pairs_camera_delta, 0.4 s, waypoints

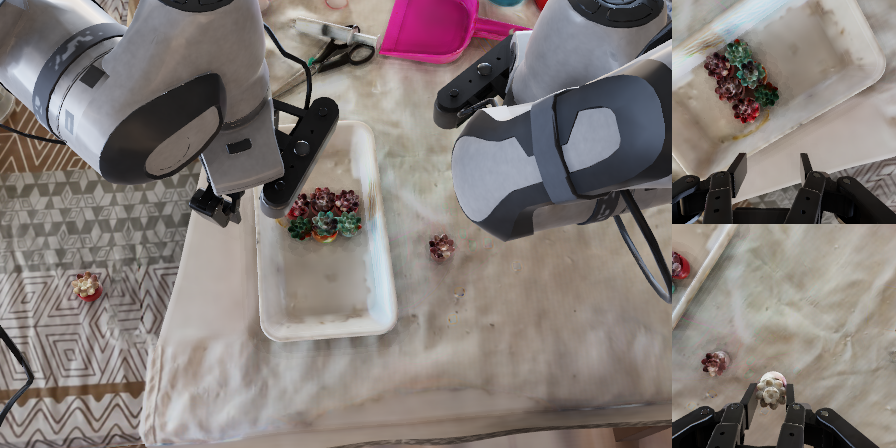R 190 -26 870, -2 39 92, 75 -61 28, 31. L -103 -33 860, -1 41 91, -45 81 -37, 55. Camera 849, 2 -40 -92

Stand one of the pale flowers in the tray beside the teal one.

R: position x=-161 y=+52 z=-47 rotation rx=-1.0 ry=+12.8 rz=+28.6 grip=-13 | L: position x=-153 y=+64 z=-40 rotation rx=+0.8 ry=-12.1 rz=-25.8 grip=-1
